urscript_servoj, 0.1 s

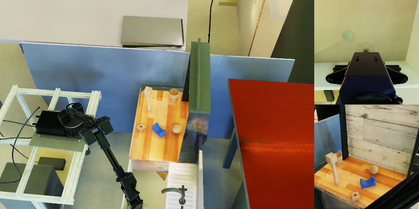R joints -44 53 -9 3 44 -47, 292 -287 66, 1 -1 -100, 0 -100 1, 16. Camera 432 -733 1310, -7 62 -78, 99 12 0
servoj([-0.7736, 0.9248, -0.1518, 0.0460, 0.7719, -0.8176])
rq_move(181)

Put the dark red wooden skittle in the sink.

servoj([-0.7617, 0.9445, -0.1510, 0.0418, 0.7688, -0.8229])
rq_move(252)
